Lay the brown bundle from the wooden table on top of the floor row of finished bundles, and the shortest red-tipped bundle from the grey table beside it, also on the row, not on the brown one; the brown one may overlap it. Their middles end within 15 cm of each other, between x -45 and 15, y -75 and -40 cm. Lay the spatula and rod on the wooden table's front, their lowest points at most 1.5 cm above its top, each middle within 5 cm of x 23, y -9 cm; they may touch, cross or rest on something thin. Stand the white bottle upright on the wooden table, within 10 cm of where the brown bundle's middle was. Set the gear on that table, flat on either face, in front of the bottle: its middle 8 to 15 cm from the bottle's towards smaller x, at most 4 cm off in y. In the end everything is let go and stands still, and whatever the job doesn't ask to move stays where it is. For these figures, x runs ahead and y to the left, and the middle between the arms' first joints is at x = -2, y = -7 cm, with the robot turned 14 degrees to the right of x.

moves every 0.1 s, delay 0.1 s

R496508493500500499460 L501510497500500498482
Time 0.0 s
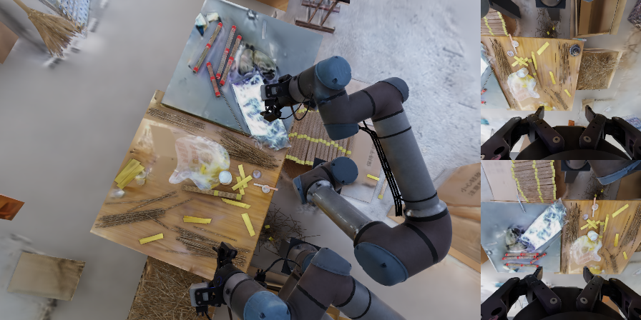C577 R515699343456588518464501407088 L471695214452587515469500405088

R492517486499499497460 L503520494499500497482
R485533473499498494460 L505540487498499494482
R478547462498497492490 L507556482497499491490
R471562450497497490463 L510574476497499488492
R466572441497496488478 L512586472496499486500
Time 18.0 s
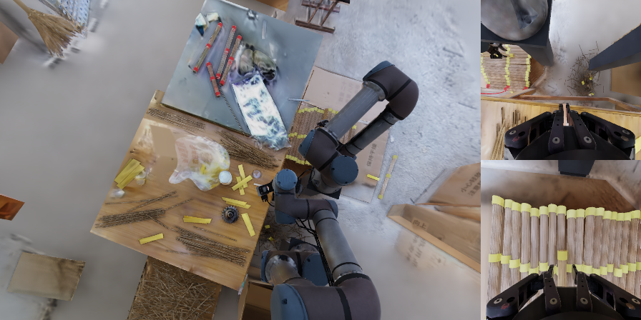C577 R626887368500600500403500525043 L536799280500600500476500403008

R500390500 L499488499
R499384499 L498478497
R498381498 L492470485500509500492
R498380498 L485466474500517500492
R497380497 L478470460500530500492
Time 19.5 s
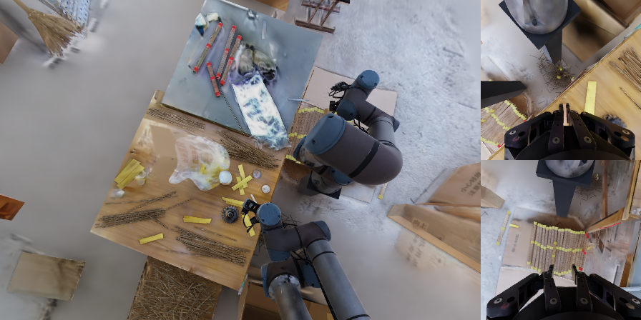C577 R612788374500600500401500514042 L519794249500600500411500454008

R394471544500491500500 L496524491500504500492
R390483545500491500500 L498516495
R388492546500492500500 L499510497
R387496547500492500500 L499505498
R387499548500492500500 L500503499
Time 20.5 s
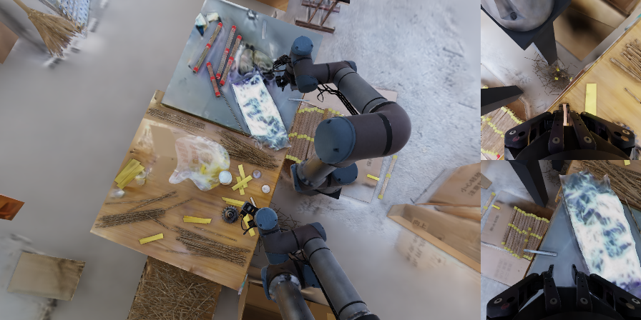C577 R548779402500600500400500496042 L518801246500600500409500459008

R386501547500492500500
R387502547500492500500
R387502547500492500500
R387502547500492500500
R387502547499491500500
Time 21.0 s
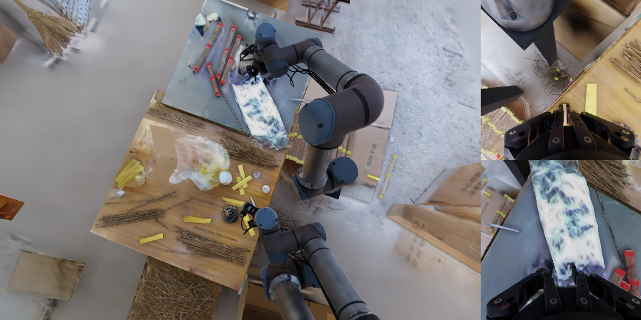C577 R514779417500600500401500487042 L518801246500600500409500459008

R387502547499491500500
R387502547499491500500
R392503545500492500500
R396504543500492500500
R407506538500493500500
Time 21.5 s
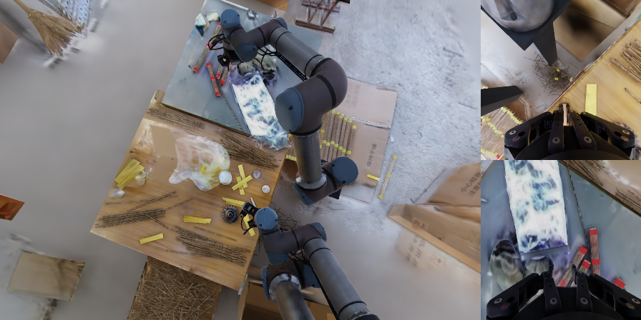C577 R481779431500600500402500479042 L518801246500600500409500459008

R416509534500494500500
R433512527500495500500
R447515521500497500500
R465515514
R478515508
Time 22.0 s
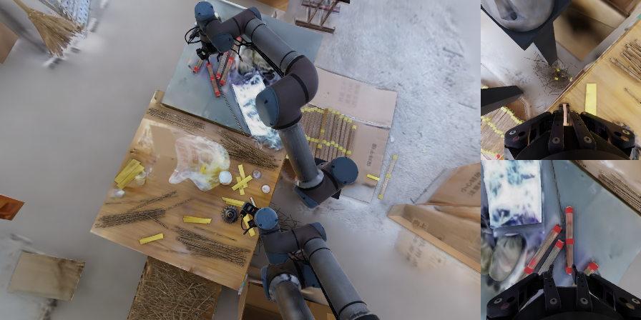C577 R458781441500600500404500473042 L518801246500600500409500459008

R488511504
R494508502
R497505501
R498504501
R499503500
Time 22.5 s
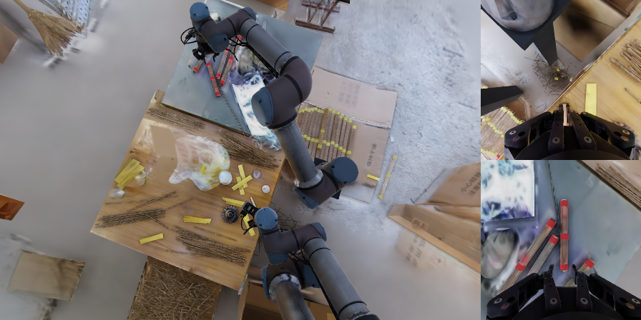C577 R454784443500600500404500472042 L518801246500600500409500459008

hold
hold
hold
hold
hold
R498505499 L500500500500500500540
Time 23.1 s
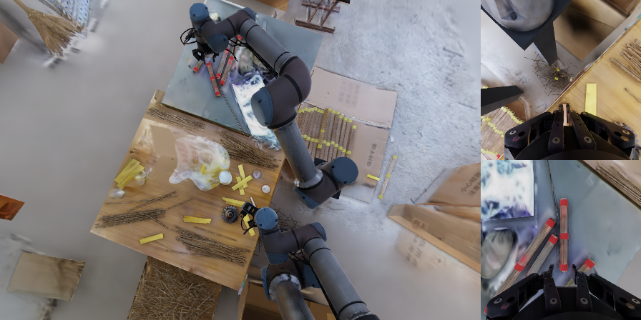C577 R453784443500600500404500472042 L518801246500600500409500459008

R496511499 L500500500500500500540
R496521499500499500500 L498489502500500500540
R496530499 L497478503500500500540
R498531500 L485466516500495500540
R499529500 L474457529500491500540
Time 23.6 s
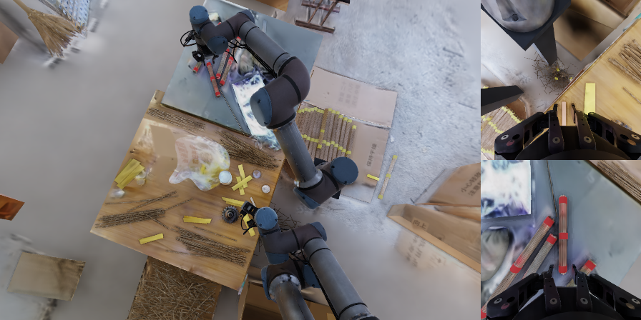C577 R452788443500600500404500472042 L517799247500600500409500459039

R500523500 L459456547500485500534
R500517500 L446458561500480500532
R500511500 L437465572500476500527
R500507500 L431470578500474500515
R500504500 L430476579500474500500
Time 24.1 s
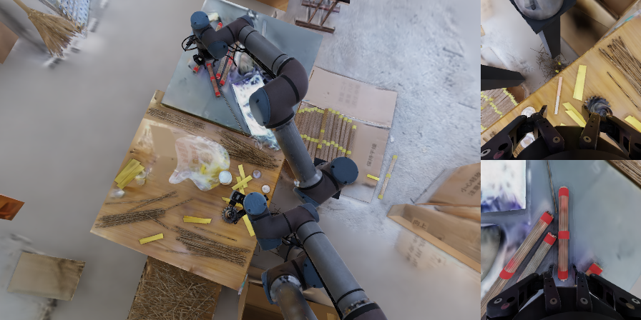C577 R452794443500600500404500472042 L505786261500600500417500445078

R500502500 L431479577499474500500
L437482570499476500500
L443485564499479500500
L454488552500482500500
L463490542500486500500
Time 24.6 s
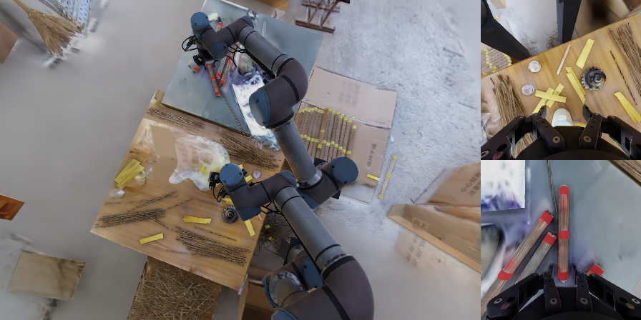C577 R452795443500600500404500472042 L486780283500600500433500426080

L473493530500490500500
L481495520500493500500
L489497512500496500500
L494498507
L497499503
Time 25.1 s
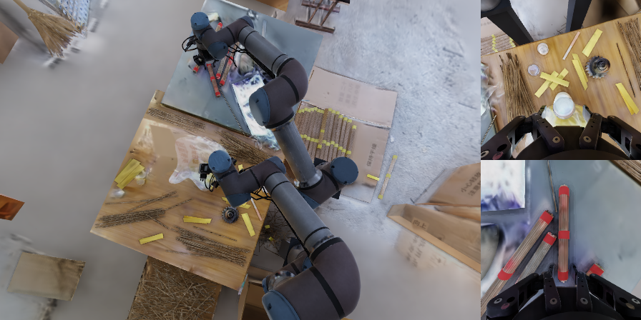C577 R452795443500600500404500472042 L478778292500600500441500419080

L499500502
hold
hold
hold
R500500500500500500460
R500499500500500500460
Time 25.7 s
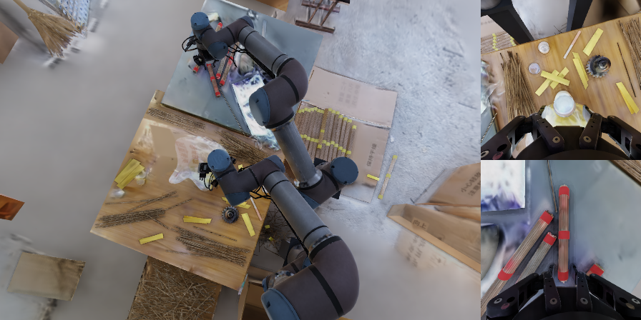C577 R452795442500600500404500472042 L477777293500600500442500419080

R500499500500500500460
hold
R499499500500500500465
R499499500500500500479
R499500500500500500480
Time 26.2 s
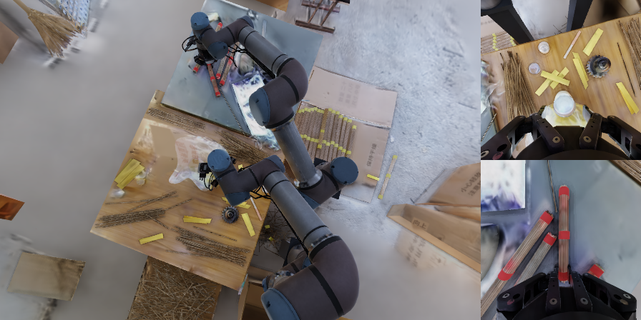C577 R452795442500600500404500472021 L477778293500600500442500419080

R500500500500500500480
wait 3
R501489500 L499507499
R501478500 L499515499
R510456498 L499526499
R517435497500502500490 L499535498
R542429492501504500490 L498536498
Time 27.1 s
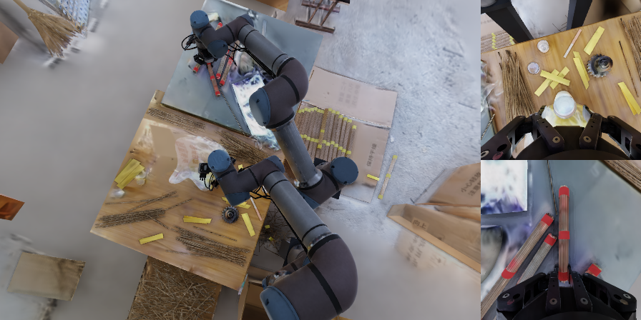C577 R453791442500600499404500472021 L477780293500600500442500419080

R564430487500506500490 L498534499
R587447481500508500490 L499526499
R602463477500509500490 L499519499
R611477475501509500490 L500512499
R616487473501509500490 L500507499
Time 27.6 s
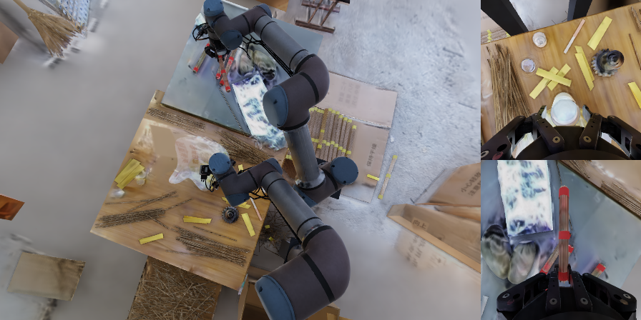C577 R472774438500600499403500478021 L477789293500600500442500419080

R619493472501509500490 L500504499
R620496472500509500490 L500502499
R620498471500509500490
R620498471500509500490
R620499471500509500490
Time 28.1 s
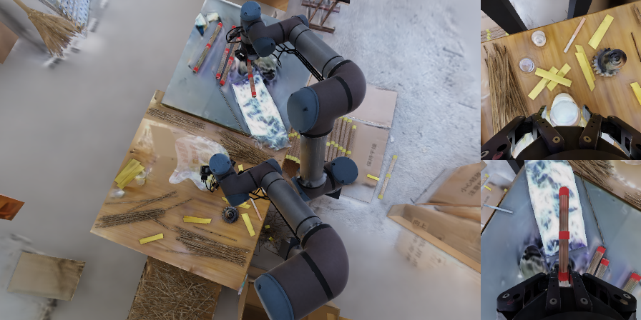C577 R508772431500600499401500487021 L477790293500600500442500419080

R620499471501509500490
R620499471501509500490
R620499472501509500490
R620499472501509500490
R620499472500509500490
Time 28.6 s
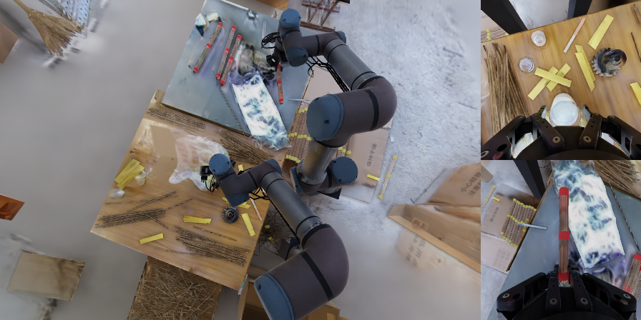C577 R544772422500600500400500497021 L477791293500600500442500419080

R620499471500509500490
R620500471500509500490
R618507471500509500490
R617514472501509500490
R612530473501509500490
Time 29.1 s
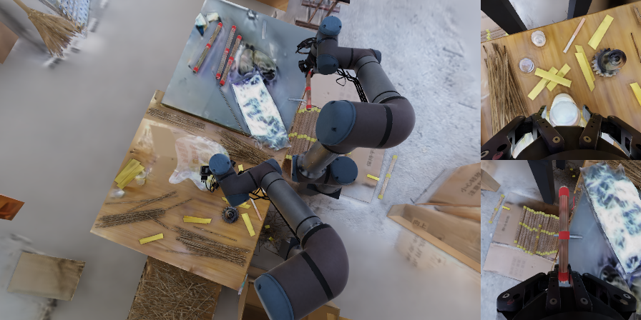C577 R580772414500600499400500506021 L477791293500600500442500419080

R607544474501509500490
R593564477500509500490
R580580480500509500490
R560597484500509500490
R544607488500509500490
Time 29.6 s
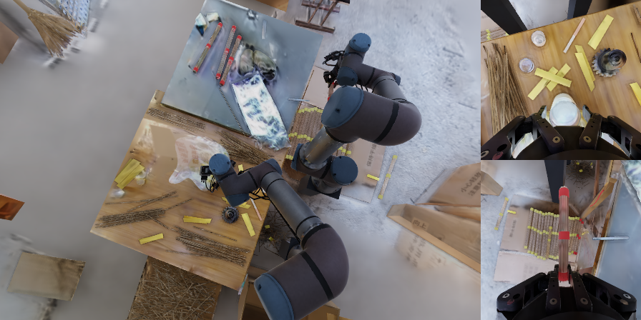C577 R610787408500600500401500516021 L477790293500600500442500419080

R527615491500508500490
R515619494500508500490
R508621495500506500490
R503622496500504500490
R501622497
